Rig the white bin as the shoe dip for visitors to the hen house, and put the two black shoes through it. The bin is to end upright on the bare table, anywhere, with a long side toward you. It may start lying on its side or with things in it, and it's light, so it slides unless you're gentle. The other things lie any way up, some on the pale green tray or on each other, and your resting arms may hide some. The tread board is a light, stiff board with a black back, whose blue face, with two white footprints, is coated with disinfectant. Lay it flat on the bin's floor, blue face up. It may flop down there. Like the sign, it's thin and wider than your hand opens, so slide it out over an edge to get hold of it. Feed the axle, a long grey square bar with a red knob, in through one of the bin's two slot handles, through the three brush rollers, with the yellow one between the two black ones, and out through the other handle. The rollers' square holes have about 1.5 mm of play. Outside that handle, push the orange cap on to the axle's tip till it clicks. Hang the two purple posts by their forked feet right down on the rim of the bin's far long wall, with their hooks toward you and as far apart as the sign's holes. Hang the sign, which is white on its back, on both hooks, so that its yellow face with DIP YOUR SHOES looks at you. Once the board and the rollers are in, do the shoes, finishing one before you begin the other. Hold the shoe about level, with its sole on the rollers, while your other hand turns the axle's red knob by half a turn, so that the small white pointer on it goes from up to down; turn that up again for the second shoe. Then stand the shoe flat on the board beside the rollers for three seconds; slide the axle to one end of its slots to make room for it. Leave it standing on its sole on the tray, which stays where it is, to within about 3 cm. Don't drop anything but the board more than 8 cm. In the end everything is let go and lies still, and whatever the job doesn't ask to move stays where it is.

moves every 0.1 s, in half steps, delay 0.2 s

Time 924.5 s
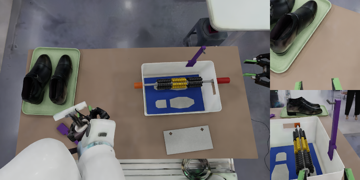C577 R610656310403519517515492598051e632581206 L453651263460572557582499557036e379574166

L474536467500490497500
L467550453501488499500
L478530468501490499500
L482530472501492499500
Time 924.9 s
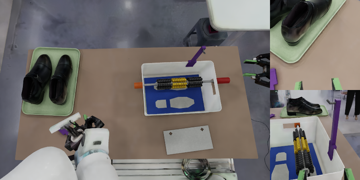C577 R610656310403519517515492598051e632581206 L448658257457572554578500562036e376575164

L479538469501492499500
L473554458500492500500
L484536471501494499500
L486532474500492497500
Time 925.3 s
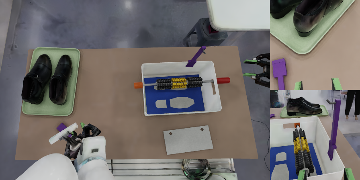C577 R610656310403519517515492598051e632581206 L443668248453572552575500567036e375576162

L485542469501492499500
L479556461501492499500
L486538474501494499500
L488534475500494497500
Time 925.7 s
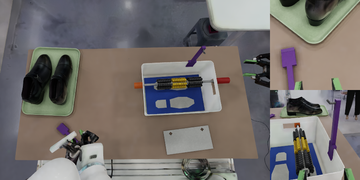C577 R610656310403519517515492598051e632581206 L439678242451572550572500570036e375576162

L488538472501492499500
L483548465501492499500
L489538473
L495516487
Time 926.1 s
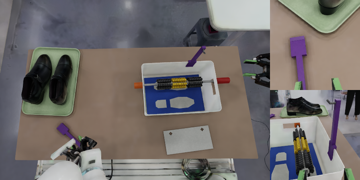C577 R610656310403519517515492598051e632581206 L436687236449572547569501573036e376575162

L494514489501496499500
L495514487
L495518487
L498514490501496499500
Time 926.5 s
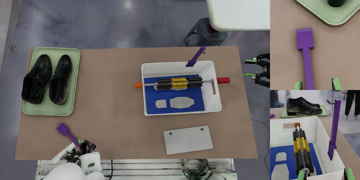C577 R610656310403519517515492598051e632581206 L434691233448572546567501574036e378575162

L497510492
L498508493e500498511
L498508493e498500511
L497508494
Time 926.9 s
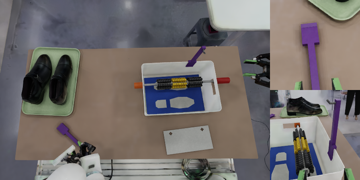C577 R610656310403519517515492598051e632581206 L433694231448572546566501575036e379574163

L497504497
hold
hold
L503498503
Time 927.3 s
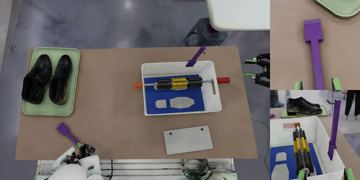C577 R610656310403519517515492598051e632581206 L433695229448572545566501575036e379574164

L503498503
hold
hold
hold
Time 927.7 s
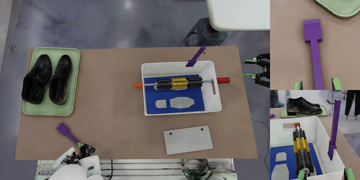C577 R610656310403519517515492598051e632581206 L433695229448572546566500575036e379574164

hold
L479510519
L459520538
L446530548
L456526541
L470518529
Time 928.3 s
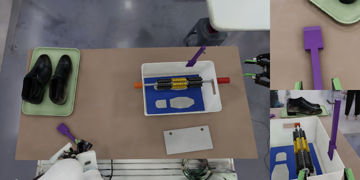C577 R610656310403519517515492598051e632581206 L426699236447572545566500575036e379574164

L481524518
L486528512
L489528509
L495514506
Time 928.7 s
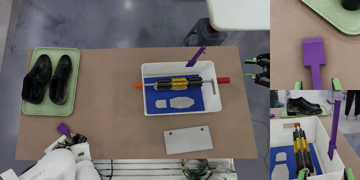C577 R610656310403519517515492598051e632581206 L422702240448572546566500575036e380574164

L497510503
L497512503
L494518503
L497518503
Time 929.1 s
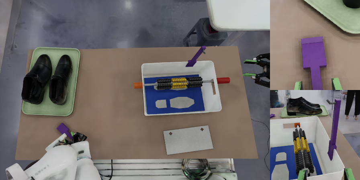C577 R610656310403519517515492598051e632581206 L421706241448572546566500575036e384573166

L497514503
L497514503
L497510503
L501504501
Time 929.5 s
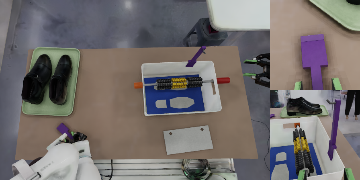C577 R610656310403519517515492598051e632581206 L420709242448572546566500575036e387573169

hold
hold
hold
hold
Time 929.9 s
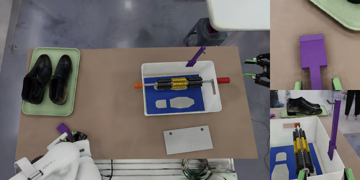C577 R610656310403519517515492598050e632581206 L420710242448572546566500575036e388572169

L499500499500498500464
L499500499500498500464
L499500499500498500467
L500500500500500500477
L500500500500500500486
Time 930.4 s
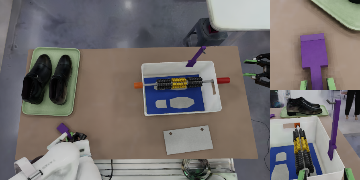C577 R610656310403519517515492598051e632581206 L420710242448572545566500576014e388572169

L500500500500500500486
L500500500500500500486
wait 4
L501470501
L501438501499502501490
L513416510495512511490
L520422514489522520490
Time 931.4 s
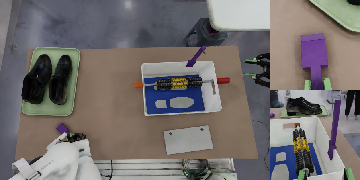C577 R610656310403519517515492598051e632581206 L420704242448572546566500575013e385573167

L530442520487526526490
L530450523487526526490
L526454522488524524490
L527454520488524524490
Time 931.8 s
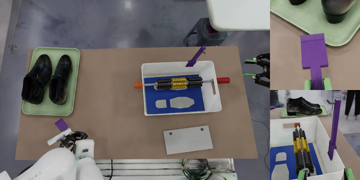C577 R610656310403519517515492598051e632581206 L424691246445568549576516563013e378575163

L529452522489526526490
L529452522489526526490
L528452523491526524490
L526452525489526523490
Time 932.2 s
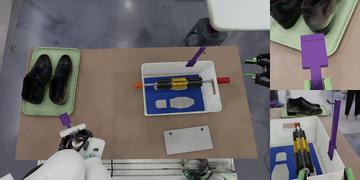C577 R610656310403519517515492598051e632581206 L430682250443562554582536545013e380574165

L526452525488526524490
L528452523488526524490
L529452525489526526490
L529452525489526526490
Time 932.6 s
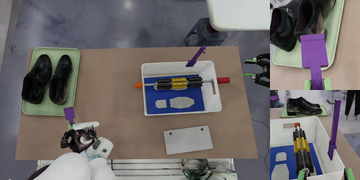C577 R610656310403519517515492598051e632581206 L436671255444556561580555523013e381574166

L528452523489526523490
L528450523489526523490
L526452525488526524490
L528456526489526526490
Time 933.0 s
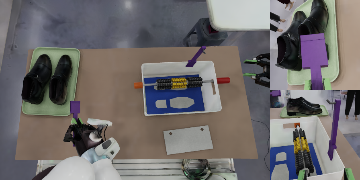C577 R610656310403519517515492598051e632581206 L442661260447552567571570502013e381574166

L531460529489526523490
L532464527489526523490
L535468530488526524490
L536472531489526526490
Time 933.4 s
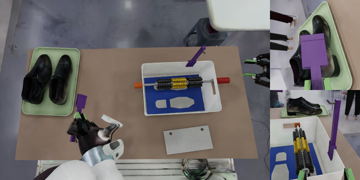C577 R610656310403519517515492598051e632581206 L448653264451549572558580485013e381574167

L539478534488526524490
L539480534489526523490
L541482536489526523490e521496506
L542488537488526524490e526496508
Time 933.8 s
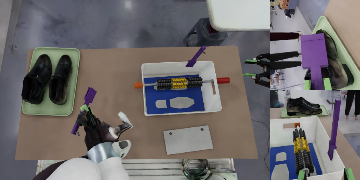C577 R610656310403519517515492598051e632581206 L456647270457547577535588466013e385573169

L544494538488526524490
L545494540489526523490
L546498538489526523490
L546498541488526524490
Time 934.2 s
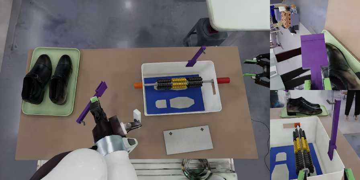C577 R610656310403519517515492598051e632581206 L464646277463547581514588455013e389572171

L549498541488526524490
L548498540489526523490
L548498540489528523490
L546500541489528523490
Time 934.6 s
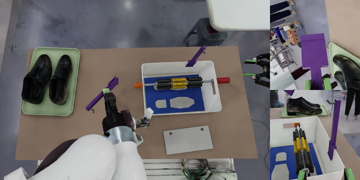C577 R610656310403519517515492598051e632581206 L474646284471548583488584447013e395572175

L546498541488526524490
L546498541488526524490
L548500540488526524490
L546500538489526523490
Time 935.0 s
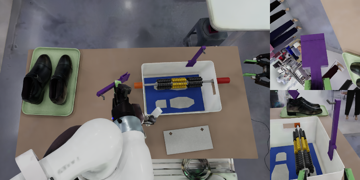C577 R610656310403519517515492598051e632581206 L484646292479551584463575445013e401572180

L546500538489526523490
L546500538488526524490
L545500540487524523490
L546498541487524523490
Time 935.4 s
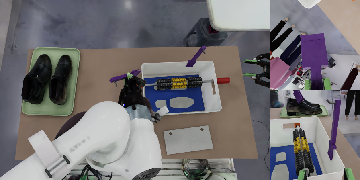C577 R610656310403519517515492598051e632581206 L494646299486554583440562449013e408573184

L548498540488526524490
L546498538488526524490
L546500538488526524490
L546498541488526524490
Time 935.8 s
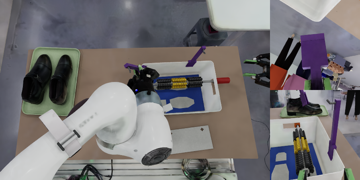C577 R610656310403519517515492598051e632581206 L505646307491560579419542459013e417576190

L546500541488526524490
L546500538487526523490
L548498537487526523490
L546496538489526523490
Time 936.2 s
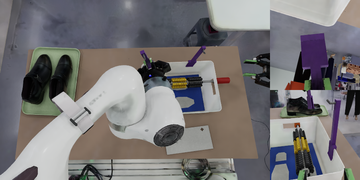C577 R610656310403519517515492598051e632581206 L514647314495566575406523474013e425580196

L526498525495514514490
L523500519495510511490
L522498518492514514490
L526498525492514514490
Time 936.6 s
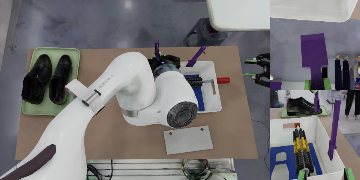C577 R610656310403519517515492598051e632581206 L521647319497570572401510486013e432585201

L518500519496508510490
L510506507499504504490
L503508503
L500514506499502501490
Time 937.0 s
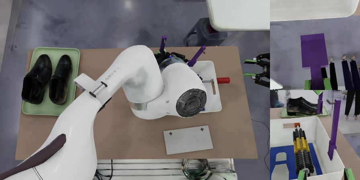C577 R610656310403519517515492598051e632581206 L525648323497572569400502493013e435588204

L503514506500504503490
L504512504
L503510506500502503490
L502508507
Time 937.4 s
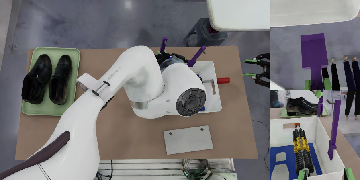C577 R610656310403519517515492598051e632581206 L526650323497573568400501494013e436588204

L503502506
hold
hold
L497498503
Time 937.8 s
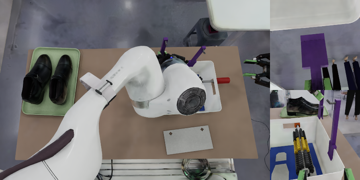C577 R610656310403519517515492598051e632581206 L527652324497573568400500495013e437589205

L497498503
hold
hold
hold
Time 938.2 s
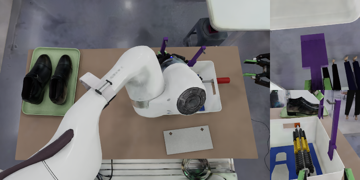C577 R610656310403519517515492598051e632581206 L526652324497573568400500495013e437589205

hold
L497512500
L496524502503500500490
L497528500
L501522499
L501514499
L500516500
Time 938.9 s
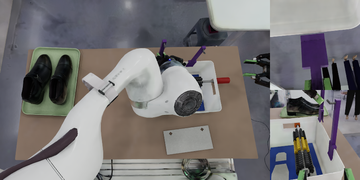C577 R610656310403519517515492598051e632581206 L526656324496572569400500495013e437590205

L500522500
L500520500
L501522499
L501526499
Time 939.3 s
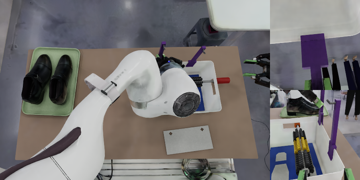C577 R610656310403519517515492598051e632581206 L526659324496572569400500495013e438590206

L501530499
L501526499
L500518497
L501510499
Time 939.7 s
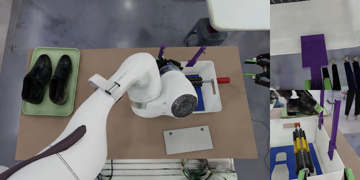C577 R610656310403519517515492598051e632581206 L526665324496572569400500495013e439591206

L501510499
L501514499
L501520499
L501524499
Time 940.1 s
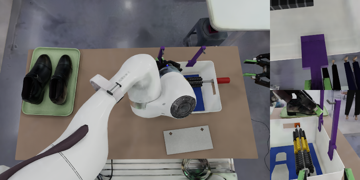C577 R610656310403519517515492598051e632581206 L526666323496572569400500495013e439591207

L500524497
L500514497
L500508497
L500508497
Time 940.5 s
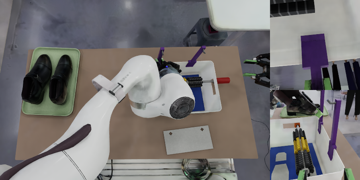C577 R610656310403519517515492598051e632581206 L526668323496572570400500495013e439592207

L500508497
L500508497
L500508497
L500508497
L500508497
L500508497
L500508497
L500508497
L500508497
L500508497
L500504497500500500536
L500500497500500500536
L501478482500500500535
L502448469500500500526
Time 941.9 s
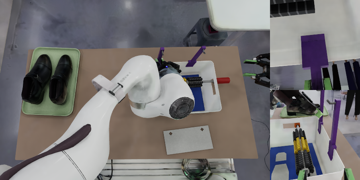C577 R610656310403519517515492598051e632581206 L526669323496572569400500495023e439591206

L505444445499500499518
L509460435496500499509
L514476439494500497500
L517490442494498497500
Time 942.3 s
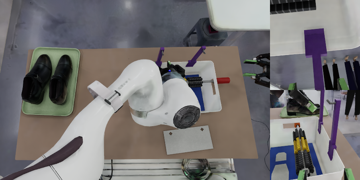C577 R610656310403519517515492598051e632581206 L528660313498572569400501496050e436587202

L521502437493498496500
L526512431491500495500
L526508434491500495500
L522506436493498496500
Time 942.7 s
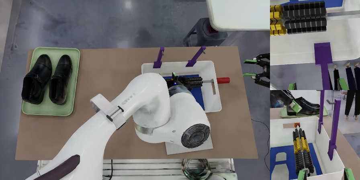C577 R610656310403519517515492598051e632581206 L533661300500576565400504495050e434584198

L524510434493498496500
L514506461
L512502464494500497500
L517504453493498496500
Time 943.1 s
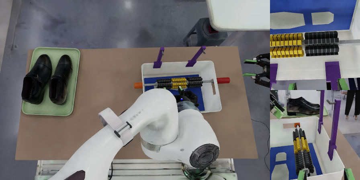C577 R610656310403519517515492598051e632581206 L538663288501579562400506494050e434583195

L529510428491500495500
L516504457
L513502466496500496500
L518506454493498496500
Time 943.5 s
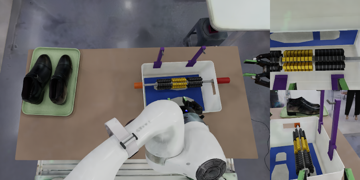C577 R610656310403519517515492598051e632581206 L542665277503581558401509494050e434583193

L529512428491500495500
L516504457
L513502466496498496500
L517506453493498496500
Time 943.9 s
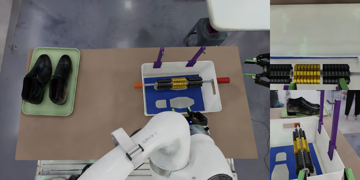C577 R610656310403519517515492598051e632581206 L546667268506583555401511493050e435583191

L529510428491500495500
L516504457
L515502467496500499500
L520506453493500496500
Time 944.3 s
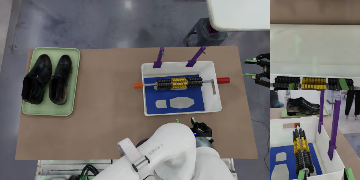C577 R610656310403519517515492598051e632581206 L551669257508585551401514492050e435582189

L530510430491500495500
L516506460
L515506467496498499500
L519506460494498497500
